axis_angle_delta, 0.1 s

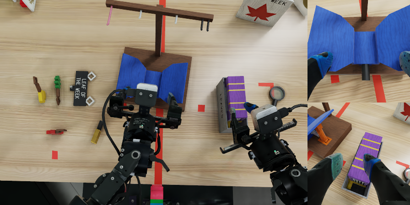R 269 -183 160, 81 32 -49, 38 -93 1, 26. L 313 21 109, 82 -11 -57, -14 -99 -2, 93. Camera 132 7 822, 22 0 -98, 1 -100 0

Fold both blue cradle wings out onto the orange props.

right position: 0.0 0.0 0.0; gripper: 2.8
left position: -0.1 -0.2 -1.0; rotation: -0.81 0.57 -0.16 1.3; gripper: 9.5
